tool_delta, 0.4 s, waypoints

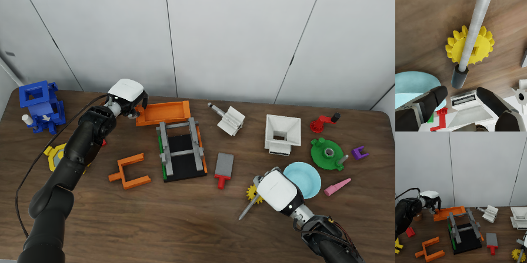R 214 943 283, 18 80 57, -86 -15 49, 37, tips -6 128 181, -7 183 178, -16 123 108, -30 128 112, -51 130 118. L -188 922 529, 16 98 -9, 58 -2 81, 19, tips 45 141 167, 43 178 162, 39 129 100, 54 131 101, 76 130 103. Camera 1005, 0 90 44, 100 0 0

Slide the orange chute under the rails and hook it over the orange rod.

R500500500500500500506t500501500i500499500 L555424428485495493481i500500500
